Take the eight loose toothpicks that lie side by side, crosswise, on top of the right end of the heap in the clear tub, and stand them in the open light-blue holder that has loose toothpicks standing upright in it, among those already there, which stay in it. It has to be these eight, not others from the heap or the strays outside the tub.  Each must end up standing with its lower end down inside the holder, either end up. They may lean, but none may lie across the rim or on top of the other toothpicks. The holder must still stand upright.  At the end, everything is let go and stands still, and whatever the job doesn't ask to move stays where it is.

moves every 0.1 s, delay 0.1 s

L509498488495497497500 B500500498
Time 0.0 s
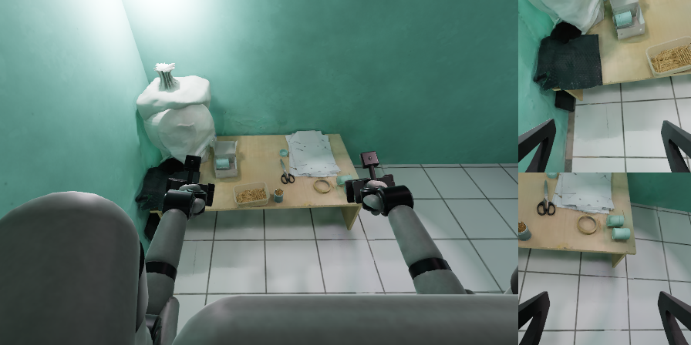C546 R581656386512565575598480502089e572603268 L445658386490566574598518497089e454604268

L519500474490494495500
L521499477492494494500
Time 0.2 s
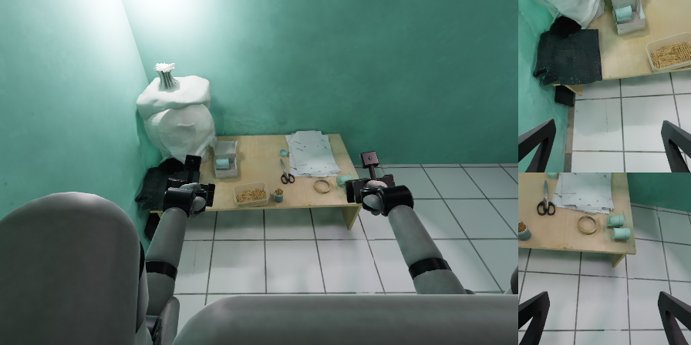C546 R581656386512565575598480502089e572603268 L447656383489569571599517499089e454604268

L521505474490494494500
L523504469488493493500
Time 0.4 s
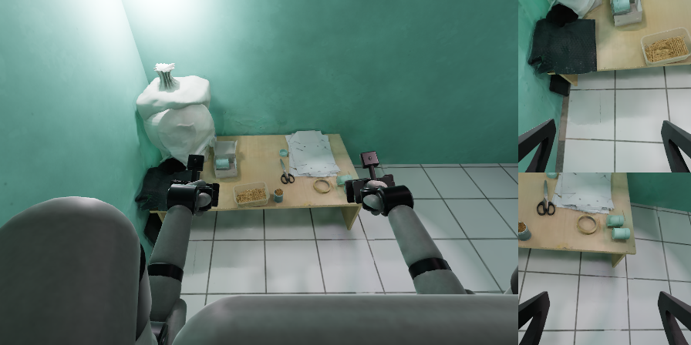C546 R581656386512565575598480502089e572603268 L450656379488574566599513502089e457606266

L521500476491495494500e530509493
L521500477491495494500e534507494
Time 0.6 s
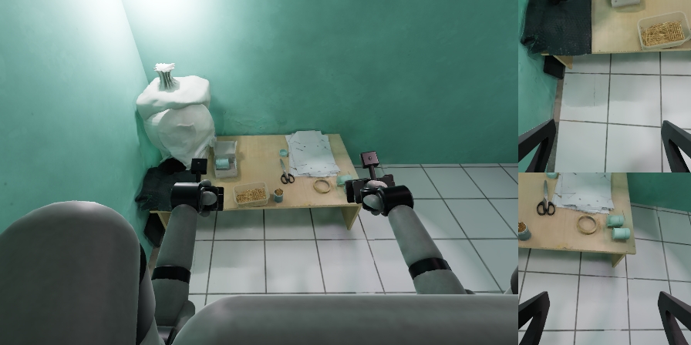C546 R581656386512565575598480502089e572603268 L455655374489579560599510506089e461607265

L519502474490493494500
L520501476491494494500
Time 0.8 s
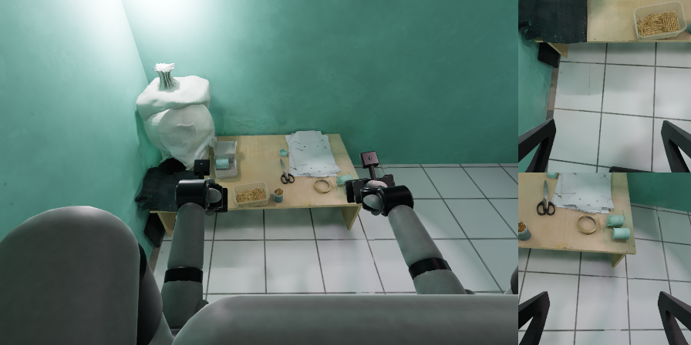C546 R581656386512565575598480502089e572603268 L458655369490583555599506509089e467608264

L510502485494497497500
L509503487495497498500
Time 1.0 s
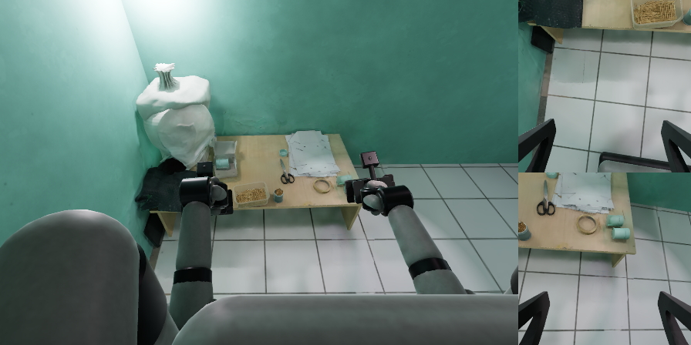C546 R581656386512565575598480502089e572603268 L461655366491586550599504512089e471609264

L509502486495497498500e521501497
L511501486495497497500e523501497
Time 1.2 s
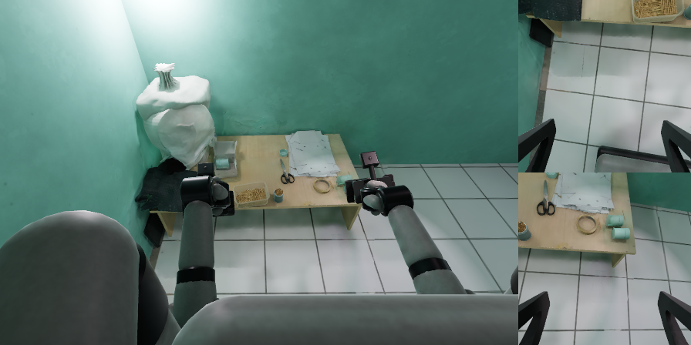C546 R581656386512565575598480502089e572603268 L462655364490588547599504514089e473609264

L510502488496498497500
L508503490497498497500
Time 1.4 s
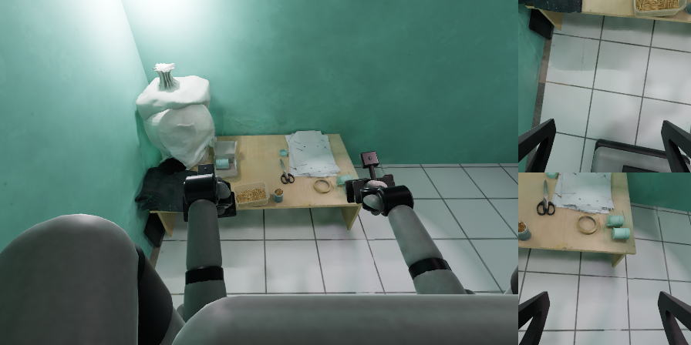C546 R581656386512565575598480502089e572603268 L464654362491589544599502516089e477609264

L506503490497498498500
Re500500500 L505503493e508500499
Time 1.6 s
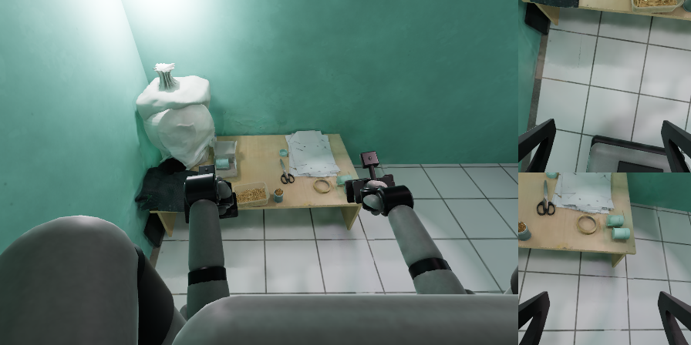C546 R581656386512565575598480502089e572603268 L465654360492590543599500517089e479609264

L503502493497499500500
Re500500500 L504502494e502500499
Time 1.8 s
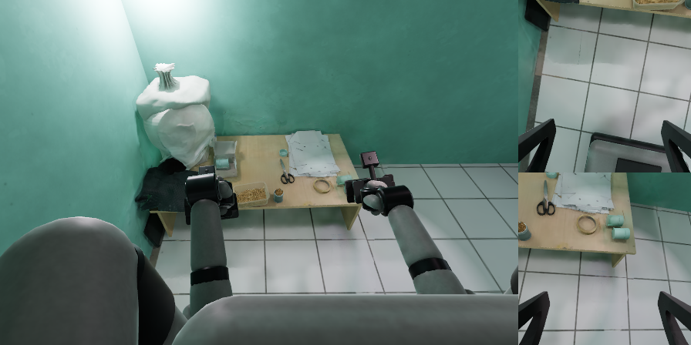C546 R581656386512565575598480502089e572603268 L465654359491591541598501518089e480609264

L507502494498500499500
Re500500500 L505502495e501501498
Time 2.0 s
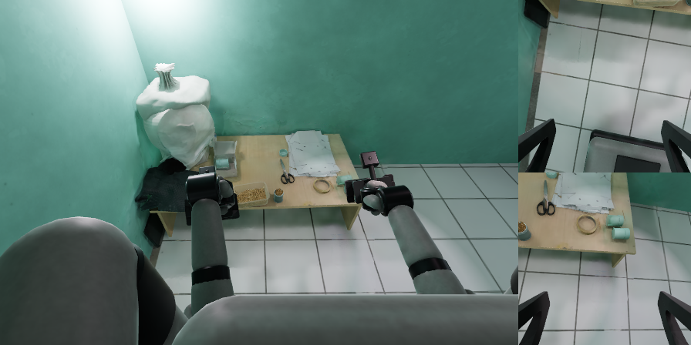C546 R581656386512565575598480502089e572603268 L465654359492591540598501518089e480609264

L505502494498499499500
L505502495
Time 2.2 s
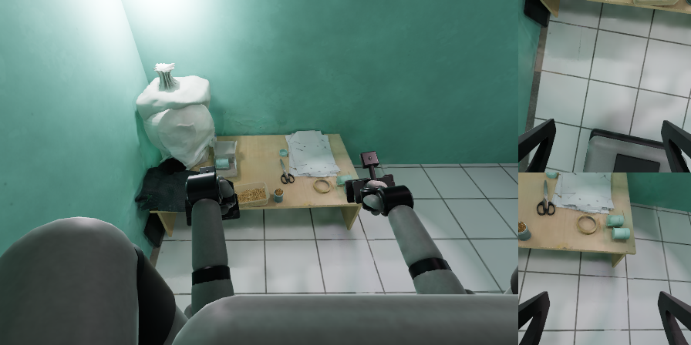C546 R581656386512565575598480502089e572603268 L466654358492591540598501519089e481609264

L504502496
L503502497
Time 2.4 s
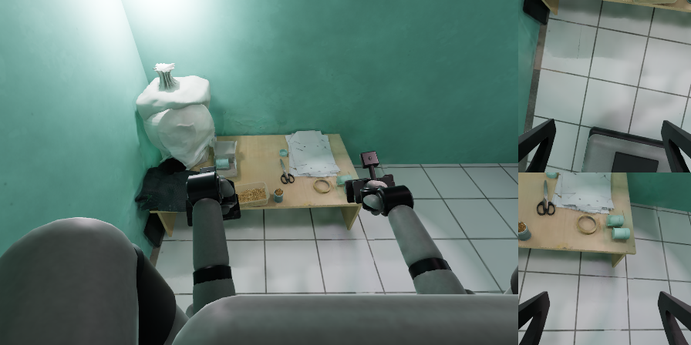C546 R581656386512565575598480502089e572603268 L466654358492592539598501519089e481609264

L502503497
L502503497
L502503497
L502502497
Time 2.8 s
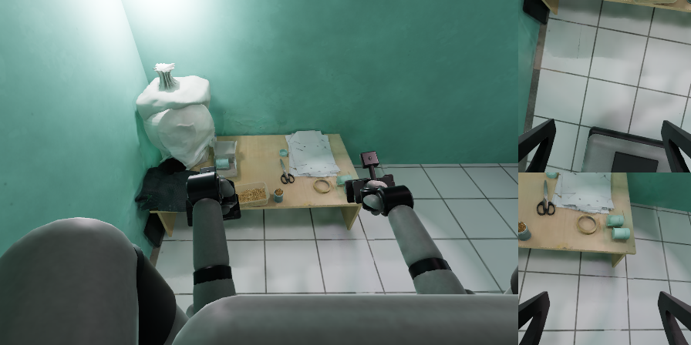C546 R581656386512565575598480502089e572603268 L466654358492592539598501519089e481609264

L502501498
hold
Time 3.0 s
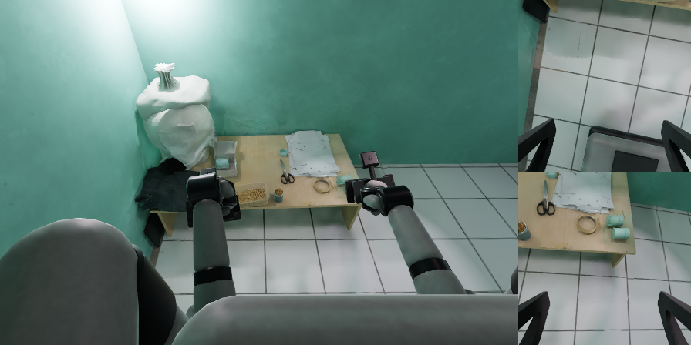C546 R581656386512565575598480502089e572603268 L467655357492592538598501519089e481609263

hold
hold
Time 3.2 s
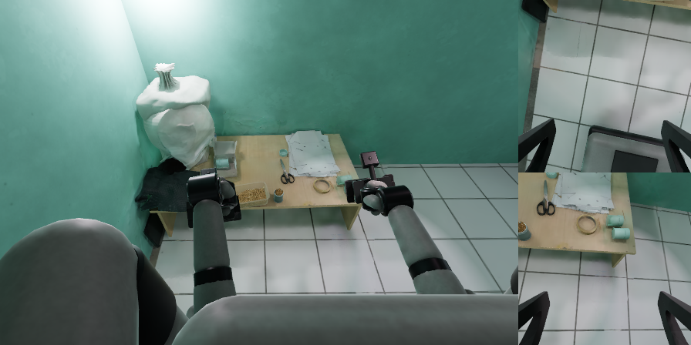C546 R581656386512565575598480502089e572603268 L467655357492592538598501519089e481609263

hold
B504498500
B509496500
B514495500
B517493500
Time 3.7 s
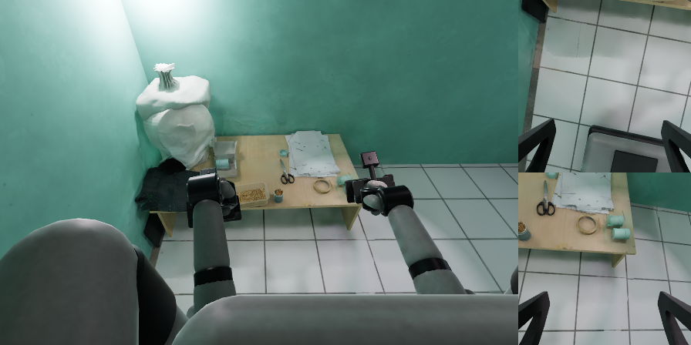C546 R581656386512565575598480502089e572603268 L467655357492592538598500519089e481609263

B518493500
B518492500
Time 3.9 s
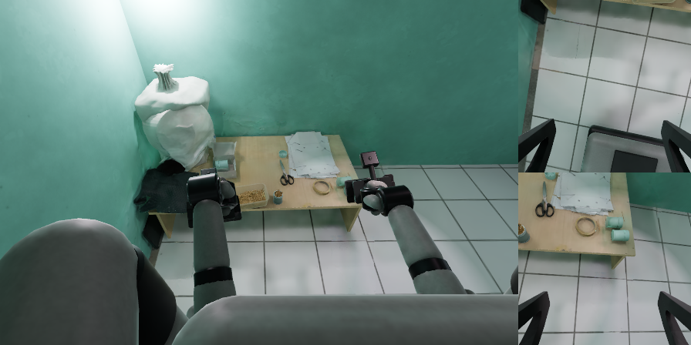C546 R581656386512565575598480502089e572603268 L467655357492592538598500519089e481609263

B518492500
B518492500
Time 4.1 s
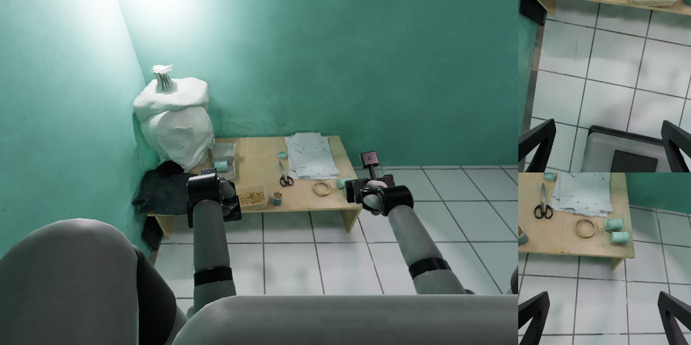C546 R581656386512565575598480502089e572603268 L467655357492592538598500519089e481609263

B518492500
B518493500
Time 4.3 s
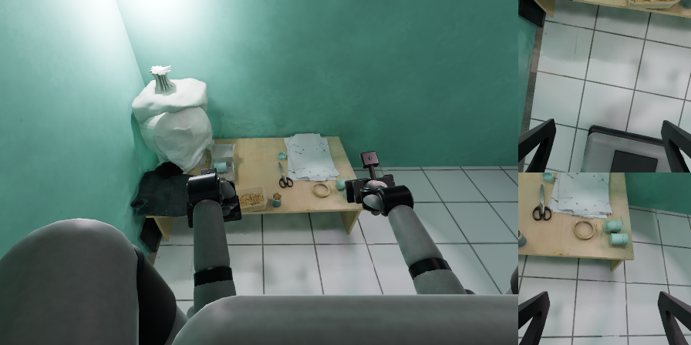C546 R581656386512565575598480502089e572603268 L467655357492592538598500519089e481609263

B518493500
B518493500
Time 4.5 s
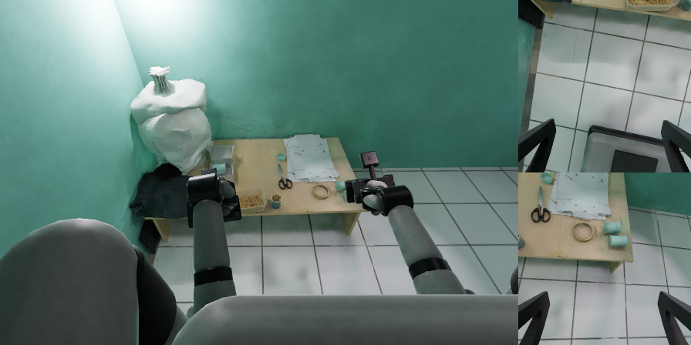C546 R581656386512565575598480502089e572603268 L467655357492592538598500519089e481609263

B518492500
B518492500
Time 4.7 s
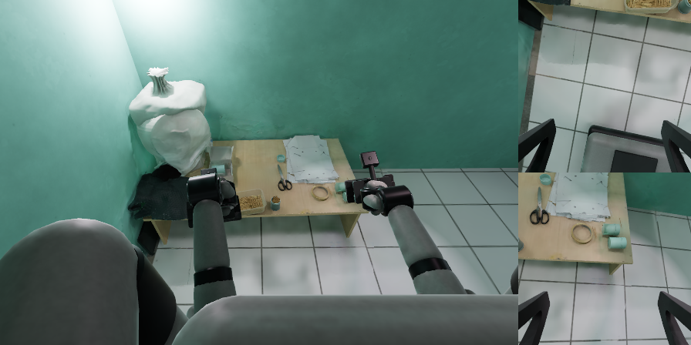C546 R581656386512565575598480502089e572603268 L467655357492592538598500519089e481609263

B518492500
B518492500
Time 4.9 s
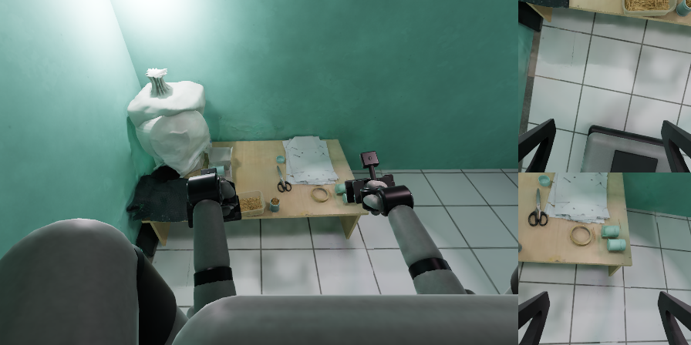C546 R581656386512565575598480502089e572603268 L467655357492592538598500519089e481609263

B518493500
B518493500
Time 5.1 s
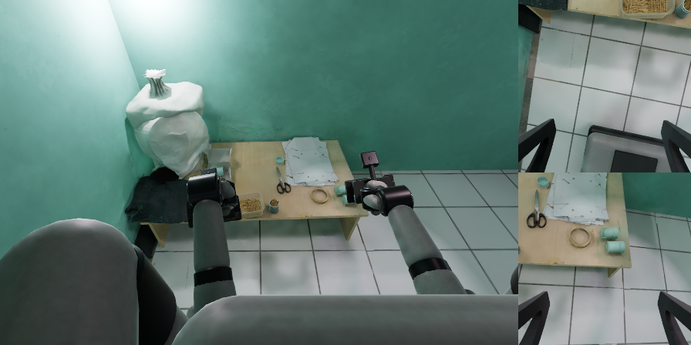C546 R581656386512565575598480502089e572603268 L467655357492592538598500519089e481609263

B518493500
B518492500
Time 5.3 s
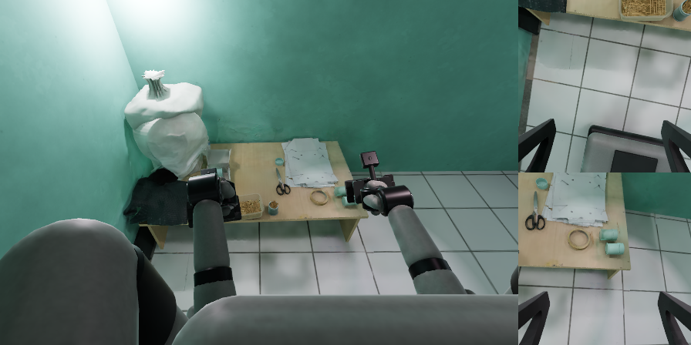C546 R581656386512565575598480502089e572603268 L467655357492592538598500519089e481609263

B518492500
B518492500
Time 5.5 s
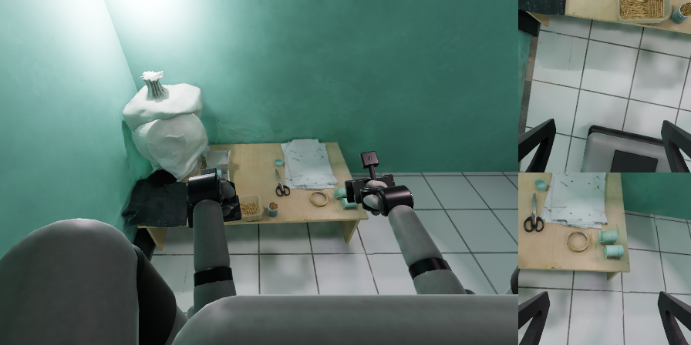C546 R581656386512565575598480502089e572603268 L467655357492592538598500519089e481609263

B518492500
B518492500
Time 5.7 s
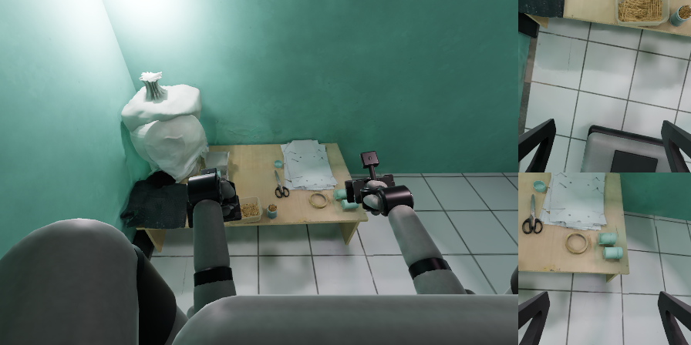C546 R581656386512565575598480502089e572603268 L467655357492592538598500519089e481609263

B518493500
B518493500
